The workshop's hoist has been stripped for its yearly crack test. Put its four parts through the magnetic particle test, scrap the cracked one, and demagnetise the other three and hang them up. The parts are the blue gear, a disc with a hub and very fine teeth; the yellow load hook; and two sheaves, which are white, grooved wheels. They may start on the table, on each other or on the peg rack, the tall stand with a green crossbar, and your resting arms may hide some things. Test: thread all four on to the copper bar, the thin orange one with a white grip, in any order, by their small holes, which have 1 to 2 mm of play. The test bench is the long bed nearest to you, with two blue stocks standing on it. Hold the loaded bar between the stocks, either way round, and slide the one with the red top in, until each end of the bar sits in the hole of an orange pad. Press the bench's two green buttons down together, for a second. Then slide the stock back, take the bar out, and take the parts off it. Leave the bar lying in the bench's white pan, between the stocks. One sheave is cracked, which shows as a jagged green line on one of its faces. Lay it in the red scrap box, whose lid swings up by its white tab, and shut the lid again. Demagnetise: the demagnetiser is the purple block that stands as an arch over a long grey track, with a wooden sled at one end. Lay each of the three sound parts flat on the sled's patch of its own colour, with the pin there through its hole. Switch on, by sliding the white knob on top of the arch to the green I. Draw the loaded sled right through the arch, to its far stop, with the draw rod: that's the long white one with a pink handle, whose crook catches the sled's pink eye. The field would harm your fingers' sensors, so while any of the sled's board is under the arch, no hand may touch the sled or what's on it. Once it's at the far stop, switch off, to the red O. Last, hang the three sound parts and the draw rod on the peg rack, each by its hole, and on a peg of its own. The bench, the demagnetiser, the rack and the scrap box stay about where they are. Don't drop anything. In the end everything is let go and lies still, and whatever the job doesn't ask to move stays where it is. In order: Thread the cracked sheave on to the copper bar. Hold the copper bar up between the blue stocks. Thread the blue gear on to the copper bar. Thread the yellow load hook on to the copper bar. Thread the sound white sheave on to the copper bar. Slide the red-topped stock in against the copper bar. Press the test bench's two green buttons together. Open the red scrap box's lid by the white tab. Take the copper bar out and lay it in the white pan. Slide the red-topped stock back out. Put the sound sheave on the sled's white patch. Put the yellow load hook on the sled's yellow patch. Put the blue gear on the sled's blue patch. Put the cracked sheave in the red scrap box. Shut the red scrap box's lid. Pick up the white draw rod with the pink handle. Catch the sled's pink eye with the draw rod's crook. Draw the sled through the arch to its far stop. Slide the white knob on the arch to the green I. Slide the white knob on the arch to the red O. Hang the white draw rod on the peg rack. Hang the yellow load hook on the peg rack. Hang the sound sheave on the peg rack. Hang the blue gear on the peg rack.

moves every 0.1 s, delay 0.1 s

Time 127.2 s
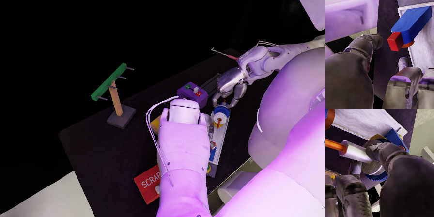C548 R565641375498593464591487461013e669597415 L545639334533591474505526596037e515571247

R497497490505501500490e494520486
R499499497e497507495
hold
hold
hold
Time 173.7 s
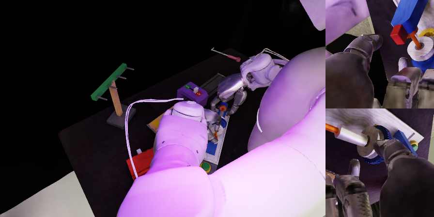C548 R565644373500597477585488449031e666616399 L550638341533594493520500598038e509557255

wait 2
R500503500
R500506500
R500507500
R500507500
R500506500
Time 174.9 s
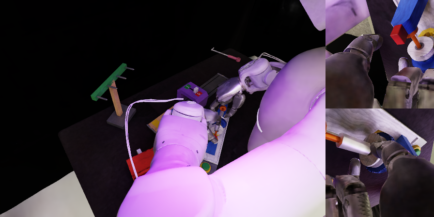C548 R564649373500597478586489450024e667615399 L550638341533594493520500598038e509557255

R500504500
R500504500
R500502500
R500502500
R500504500
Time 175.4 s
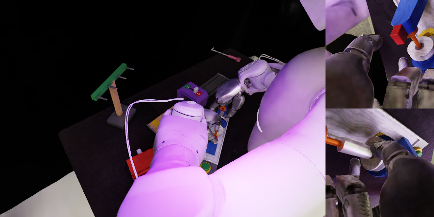C548 R564650373500597478586489450024e667615399 L550638341533594493520500598038e509557255

R500504500
R500504500
R500504500
R500503500
R500502501500500500476
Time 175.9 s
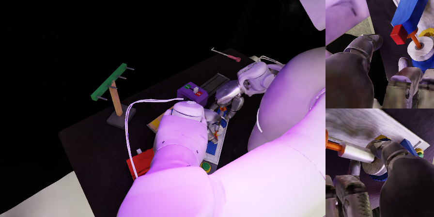C548 R564652373500597478586489450024e668615399 L550638341533594493520500598038e509557255

R500501501500500500476
R500500501500501500487
R500500501500501500487
R500500501500500500487
hold
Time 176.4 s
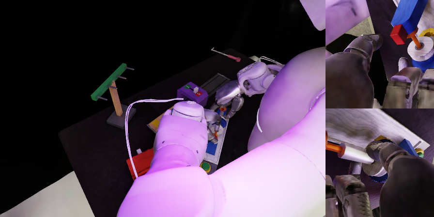C548 R564653373500597477586488450015e668615399 L550638341533594493520500598038e509557255

hold
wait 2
L500503500
L501506500500499499500
L500506501
L500505501
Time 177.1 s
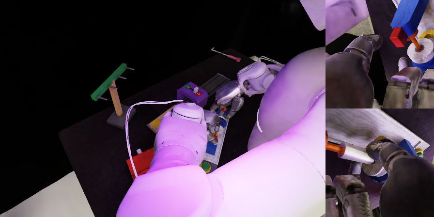C548 R564653373500597477586488450015e668615399 L550640341534594493519500598038e508557256

L500505500
L500505500
L500504501
L500502501
L500502500
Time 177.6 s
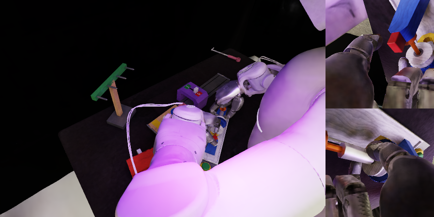C548 R564653373500597477586488450015e668615399 L550642341534594493519500598038e508558257

L500503500
L500504501
L499504501
L499504500
L500504500
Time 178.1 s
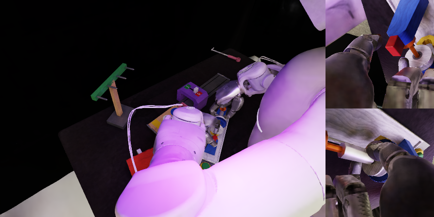C548 R564653373500597477586488450015e668615399 L550644341534594493519500598038e508559258

L500503501
L500503501
L500504500
L500503500
hold
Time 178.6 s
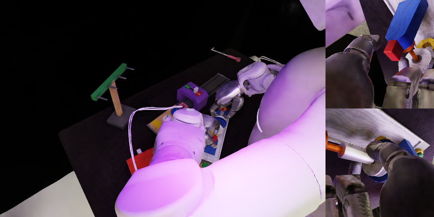C548 R564653373500597477586488450015e668615399 L550645341534594493519500598038e507559258

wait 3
L498500497
L497500494
L497500493
L497500494
L498500494
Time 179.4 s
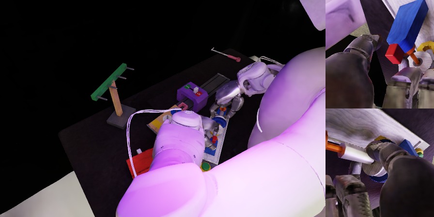C548 R564653373500597477586488450015e668615399 L549645339534594494519500598038e508559256

L498500494
L498500495
L498500495
L498500496
L499500496
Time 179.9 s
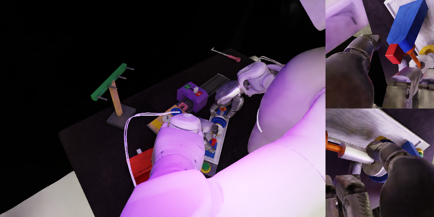C548 R564653373500597477586488450015e668615399 L548645336534594494519500598038e509558254

L499500497
L499500497
L499500496
L499500496
L499500496
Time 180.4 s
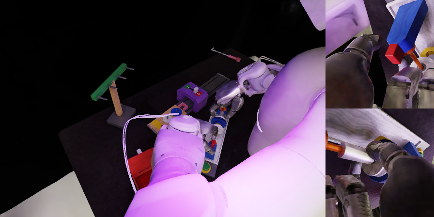C548 R564652373500597477586488450015e668615399 L547645335534594494519500598038e510557253

L499500496
L499500496
L499500497
L499500497
L499500497
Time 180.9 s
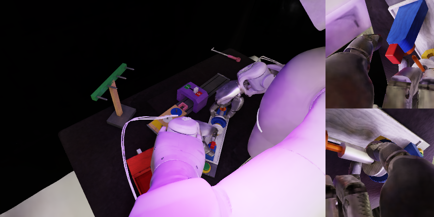C548 R564652373500597477586488450015e668615399 L546645333534594494519500598038e511557251

L499500498
hold
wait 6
R499500496 L501500501
R497500493 L502500503
R495496492 L502493503
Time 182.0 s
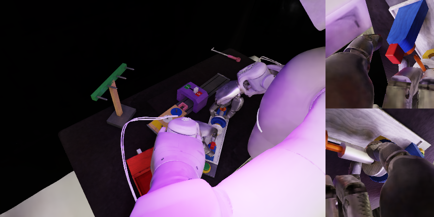C548 R564653372500597478585489449015e667616398 L547645333534594494519500598038e511557250

R494492494498500501490 L501485503
R492484497496500502490 L500475502
R491478500495499502490 L500467500
R493484501496499502490 L499481500
R497493499 L499496500
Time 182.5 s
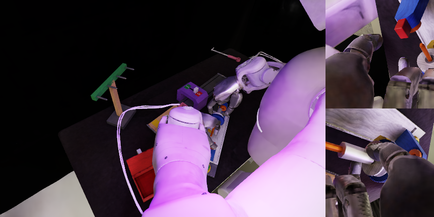C548 R560646372498596473585488449015e664617398 L547635334534594494519500598038e513555247

R498496498
R498495498
R498495498498499501490
R498496498e499495506
R499497499e499495507
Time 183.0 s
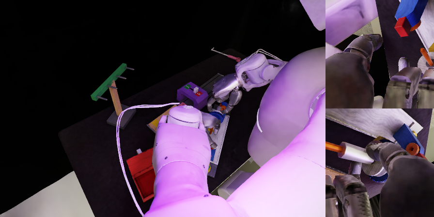C548 R559643372497596471586488450015e663616399 L547634334534594494519500598038e513555247

R499496499
R498496498498500500490
R498496498
R499496499
R499496498
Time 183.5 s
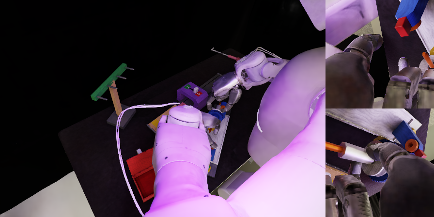C548 R559642373497595470585487450015e662615400 L547634334534594494519500598038e513555246

R498496498498499501490e499495507
R498496498e500493508
R500498499
R500499498
R500500498
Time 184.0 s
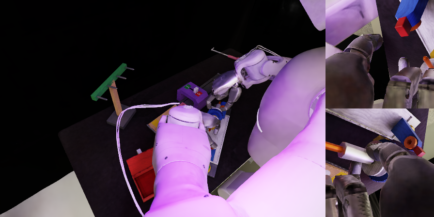C548 R558641373496595469586487450014e662613403 L547634334534594494519500598038e513555246

R500500497
R500499497
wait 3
R500499502e502496504
R502496510498501502490e508484515
R506492523497504503490e517469527
R510487536496507504490e525456531
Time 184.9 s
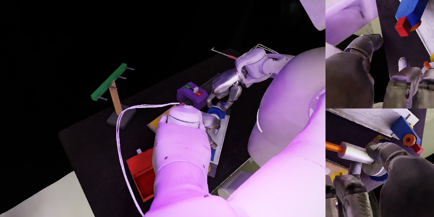C548 R559639376494594466585488450014e665608406 L547634334534594494519500598038e513555246

R512481549494512506490e532448528
R515475559493517507490e537445521
R516469564493520508490e539448511
R516466562494521510490e537457501
R515470551496518509490e531469496
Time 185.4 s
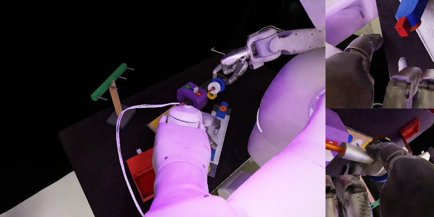C548 R566624407467585460567491426014e682582418 L547634334534594494519500598038e513555246

R510481531498512506490e518482496
R504493512499505503490e507493498
R501499502
hold
hold
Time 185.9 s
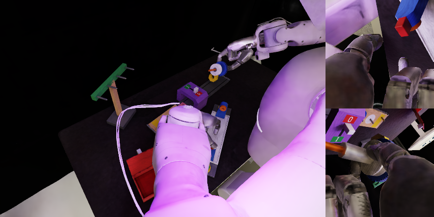C548 R569619415459582461559492420014e689575417 L547634334534594494519500598038e513555247

hold
hold
L500499504501499499500e499501501
L501497514503496496500e497503505
L502494526505492492500e494506510
L502490537507488488500e492510515
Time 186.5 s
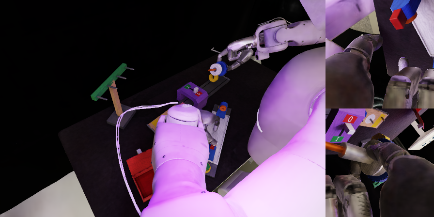C548 R569619415458582461559492420014e689575417 L547632340540591500512494599038e512557249

L500488547508484484500e492515517
L498486552509481482500e493521518
L494484553509479480500e495525516
L488485551508478479500e498527514
L483488545507477480500e501527511
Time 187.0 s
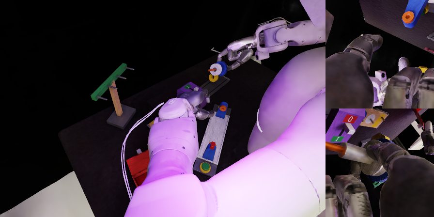C548 R569619415458582461559492420014e689575417 L544624368563570534471481594038e509567257

L480491535505479482500e503524507
L482495524503484485500e503519505
L488499514502490491500e502512503
L495501505501496497500e501504501
hold
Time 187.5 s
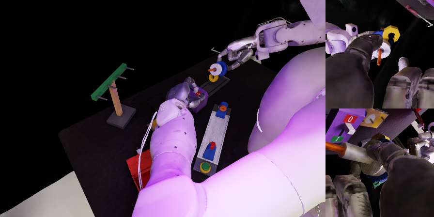C548 R569619415458582461559492420014e689575417 L536621379565553554445485582038e510576260

hold
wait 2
L509492509503499493500e502510504
L524476527508495476500e509533512
L526465534512491464500e518550514
L514473524509491471500e519541508
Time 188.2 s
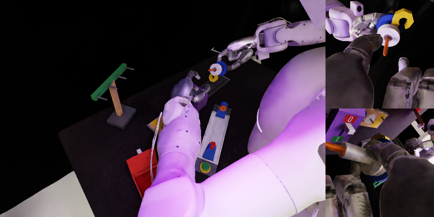C548 R569619415458582461559492420014e689575417 L542613387572531562437492577038e512583263

L504490509503496488500e509517503
hold
hold
hold
hold
L504503503500501500524
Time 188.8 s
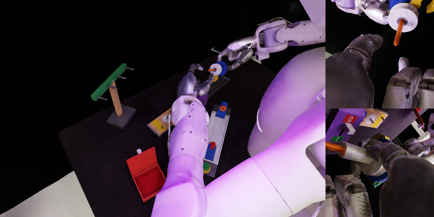C548 R569619415458582461559492420014e689575417 L544609392572514567432500573038e516593265

L508506507501501499524
L509506509501501499511
L506504506
L506504506
L508506508500501500500
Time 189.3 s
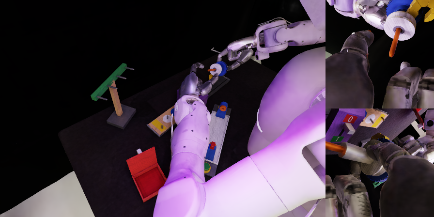C548 R569619415458582461559492420014e689575417 L547611395574513567433500574059e517596269

L509506509
L507504506
L507504506501501499500
L508505508
L507503506
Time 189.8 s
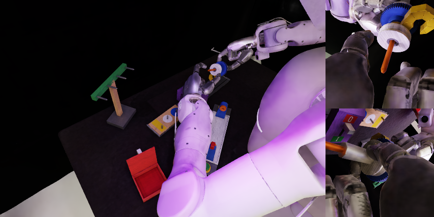C548 R569619415458582461559492420014e689575417 L552614399575511565434500575059e519600273

L505502504
L504503504
L504503505
L505502505
L503501502500500500460
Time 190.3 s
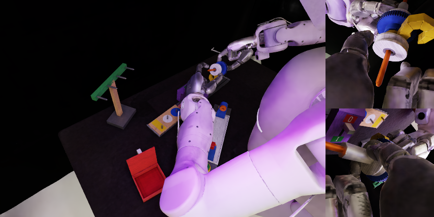C548 R569619415458582461559492420014e689575417 L554616402575511565434500575059e520601276

L501500500500500500460
L500500500500500500460
L500500500500500500460
L500500500500500500460
L496498496
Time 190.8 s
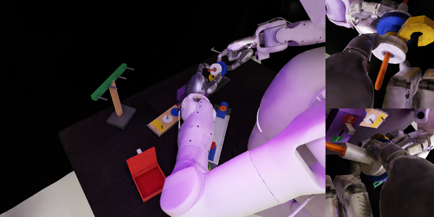C548 R569619415459582461559492420014e689575417 L554616402575511565434500575043e520601276

L492496493
L490495491
L492496492
L492496493
L491495492
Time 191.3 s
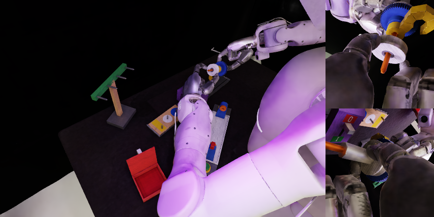C548 R569619415458582461559492420014e689575417 L550614398575511565434500575043e519599272

L491495491
L492496493
L493496493
L493495493
L493496493
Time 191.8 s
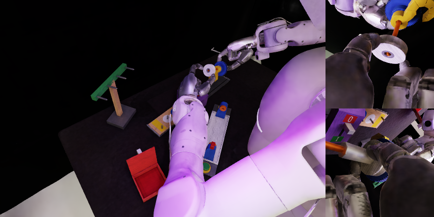C548 R569619415458582461559492420014e689575417 L545611394575512566434500575043e517595268

L493496493
L494497494
L492494493
L489490490
L489488490
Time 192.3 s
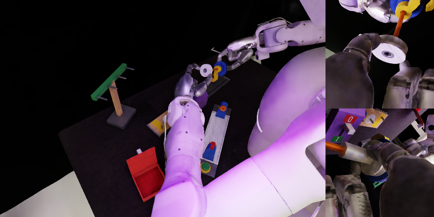C548 R569619415458582461559492420014e689575417 L541608390575511565434500575043e516592264

L491488492
L496494495
hold
hold
hold
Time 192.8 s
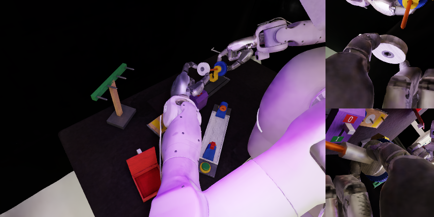C548 R569619415458582461559492420014e689575417 L538605388575511565434500575043e514587262

hold
L498508501497501504490e498497501
L492528501488501513490e494491503
L480548499480500522490e491484504
L467556495477499527490e490481505
L460548491479497525490e491482503
L468529492486497517490e495488501
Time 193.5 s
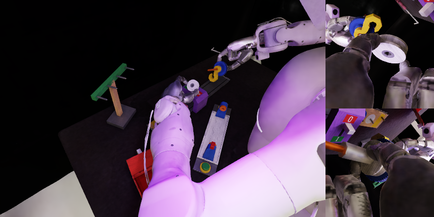C548 R569619415458582461559492420014e689575417 L528626386563554555434501575043e511582263

L486510497495499507490e498496500
L498501500
hold
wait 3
L497510500496500503490e499501503
L489533499488500511490e497502511
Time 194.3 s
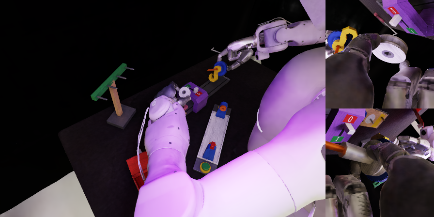C548 R569619415458582461559492420014e689575417 L522632384555566550432501574043e510580265

L479552497479499520490e496503520
L468555494476499526490e495502525
L463544493480499526490e495500524
L473525496487499518490e497500516
L490508499495500507490e499500507
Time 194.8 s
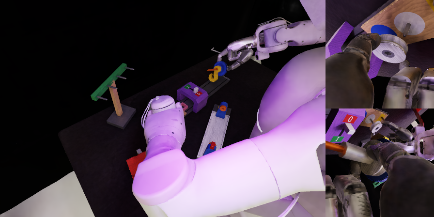C548 R569619415458582461559492420014e689575417 L508656381522595522431500572043e508581274

hold
hold
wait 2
L499501500501499500490
L499503499
L499504498
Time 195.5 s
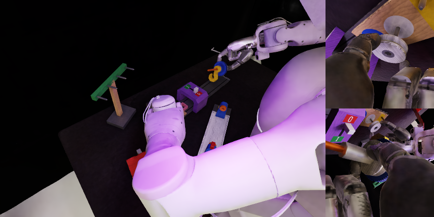C548 R569619415458582461559492420014e689575417 L506657381519596520430499572043e508581275

L499503499501498500490
L499503499
L500503499
L500503500
L500503500
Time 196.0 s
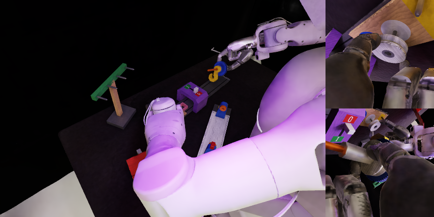C548 R569619415458582461559492420014e689575417 L506659381518596521429498570043e508581275

L500504500
L500504500
L501503500
L500503500
L500500500
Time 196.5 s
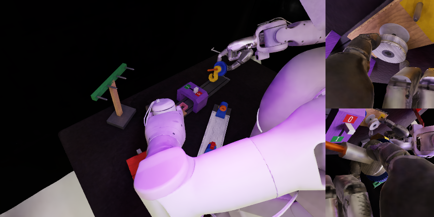C548 R569619415458582461559492420014e689575417 L506660381519596521429498571043e508582275

L500500500
hold
hold
L500500501
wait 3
L500499499
L501499499
hold
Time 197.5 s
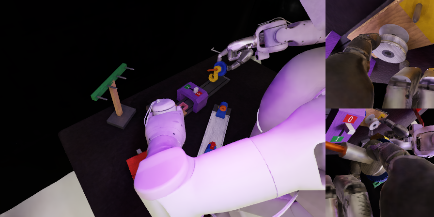C548 R569619415458582461559492420014e689575417 L506660381518596521429498570043e508582275

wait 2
L500499500
hold
L500501500
L501503500
L501503500
L500503500
L500503500
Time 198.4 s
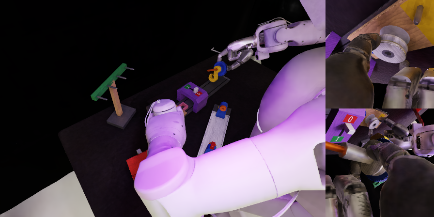C548 R569619415458582461559492420014e689575417 L506661381518596521429498570043e508582275

L500504500
L500504500
L500503500
L500503500
L500504500
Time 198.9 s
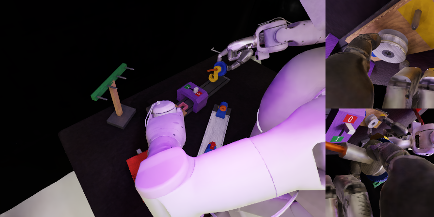C548 R569619415458582461559492420014e689575417 L506663381518596521429498570043e508583276

L500504500
L501503500
L501503500
L500504500
L500504500
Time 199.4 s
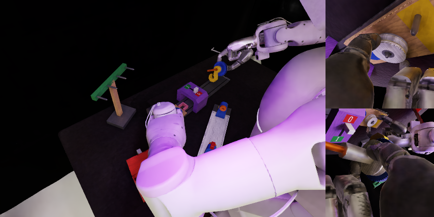C548 R569619415458582461559492420014e689575417 L506665381518596521429498570043e509584276

hold
hold
L500500500
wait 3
L500500500500500500517
L500500500500500500517
L500500500500500500514
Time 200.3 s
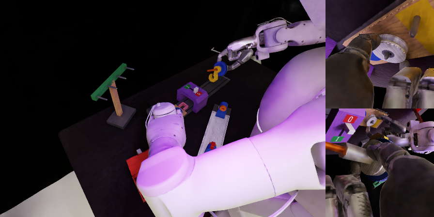C548 R569619415458582461559492420014e689575417 L506665381518596521429498570048e509584277

hold
hold
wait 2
L500486500
L500472500
L498468500
